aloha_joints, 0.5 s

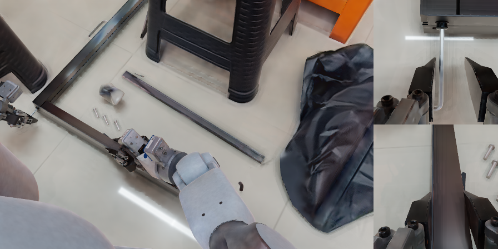R joints -32 63 -59 60 24 23 -32, 273 86 47, -10 86 -50, 99 12 0, 28. L joints 93 -32 7 -104 -72 3 -32, 199 316 40, 41 -1 -91, 11 -99 6, 25. Camera 83 -309 951, 35 27 -89, 61 -79 0
[1.617, -0.556, 0.127, -1.812, -1.252, 0.059, -0.551, 0.25, -0.559, 1.108, -1.038, 1.045, 0.411, 0.393, -0.551, 0.27]

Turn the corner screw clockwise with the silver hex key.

[1.662, -0.489, 0.088, -1.742, -1.334, -0.007, -0.298, 0.12, -0.559, 1.108, -1.038, 1.045, 0.411, 0.393, -0.551, 0.00]
